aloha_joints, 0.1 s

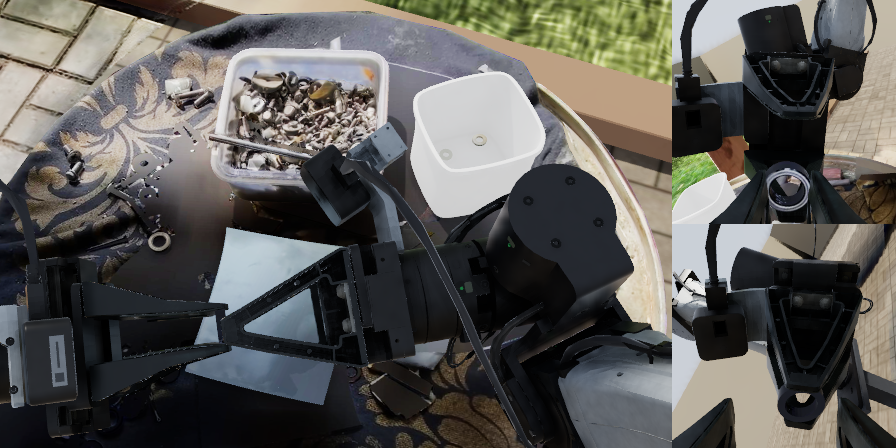R joints 32 101 42 66 -74 73, 228 22 212, -27 96 3, 39 14 -91, 50. L joints -26 84 18 76 54 14, 227 48 206, 17 -98 10, -90 -19 -38, 21. Camera 14 -54 699, 51 5 -86, 8 -100 -1
[-0.455, 1.474, 0.320, 1.322, 0.942, 0.251, 0.22, 0.551, 1.758, 0.741, 1.147, -1.289, 1.272, 0.51]

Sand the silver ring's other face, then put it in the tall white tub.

[-0.469, 1.460, 0.328, 1.331, 0.954, 0.250, 0.16, 0.551, 1.754, 0.733, 1.147, -1.288, 1.272, 0.51]
